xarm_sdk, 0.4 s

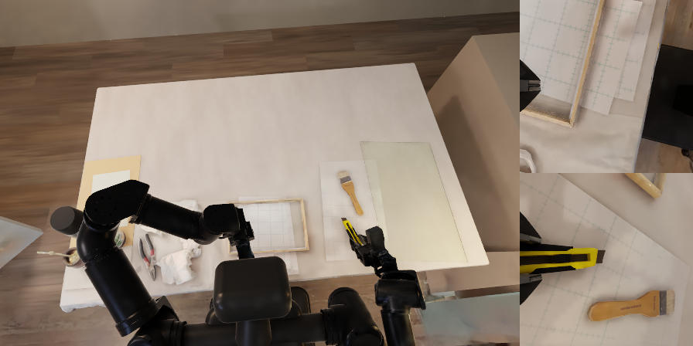R 247 -399 34, 63 17 -76, 27 -96 0, 30. L 268 32 139, 0 0 -100, -21 98 0, 0. Camera 63 -27 1184, 40 -2 -92, -8 -100 -1
right.set_servo_cartesian([247.5, -398.6, 33.9, -180.0, -40.6, 15.4])
right.set_gripper_position(243)
left.set_servo_cartesian([267.8, 31.6, 139.5, -179.8, -0.2, -167.9])
left.set_gripper_position(0)

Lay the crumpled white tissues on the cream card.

right.set_servo_cartesian([245.6, -399.5, 24.1, -179.7, -40.1, 14.9])
right.set_gripper_position(369)
left.set_servo_cartesian([267.7, 31.6, 139.4, -179.8, -0.1, -167.9])
